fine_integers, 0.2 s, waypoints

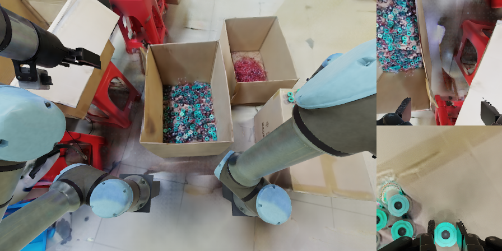R 439 -544 432, -4 -20 -98, -85 53 -7, 29. L 375 325 796, 45 2 -89, 2 100 3, 87. Camera 68 5 1151, 33 2 -94, 3 -100 -1
43870,-54438,43152,14493,-26250,2376,2911,37527,32489,79600,317,26712,355,8725

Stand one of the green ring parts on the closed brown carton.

43748,-54427,42769,14493,-26248,2355,463,37527,32488,79601,317,26712,355,8727
